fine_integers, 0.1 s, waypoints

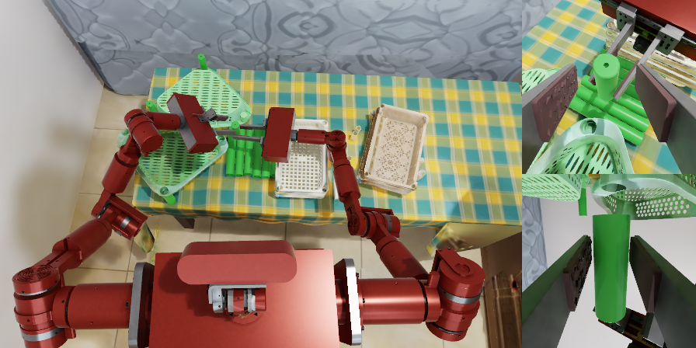R 512 41 153, 18 97 -18, -98 18 -1, 28. L 502 67 220, 29 -64 -71, -91 -42 1, 44. Camera -23 -34 1256, 34 0 -94, -2 -100 -1
51233,4057,15308,-11999,14280,9910,2841,50205,6684,21953,21723,-13782,8923,4368

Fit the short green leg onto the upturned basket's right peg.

51190,4063,15265,-11994,14305,9934,1700,50967,5662,20316,21814,-13731,8893,4426
